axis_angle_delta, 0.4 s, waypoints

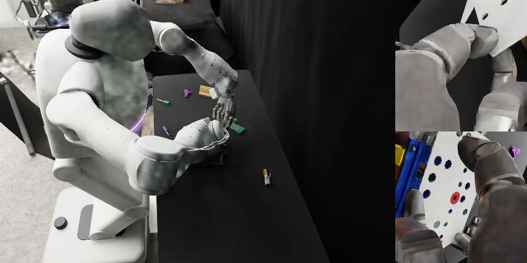R 371 -66 171, -47 45 -76, -83 7 55, 47, tips -51 -67 200, -48 -125 200, -24 -78 97, -5 -82 91, 16 -87 80. L 478 41 135, -42 -90 -14, 0 15 -99, 0, tips -38 91 188, -39 96 188, -25 77 99, -5 79 94, 14 83 85. Camera 259 -829 1058, 8 68 -73, 99 -12 0

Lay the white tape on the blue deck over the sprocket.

right position: 0.0 0.0 0.0; rotation: 0.65 0.13 -0.75 0.1; gripper: 4.9; index: 0.0 0.1 0.0; little: 0.0 0.0 0.0
left position: 0.1 0.0 -0.6; rotation: -0.68 0.72 -0.15 0.2; thumb: 0.0 0.0 0.0; index: 0.0 0.1 0.0
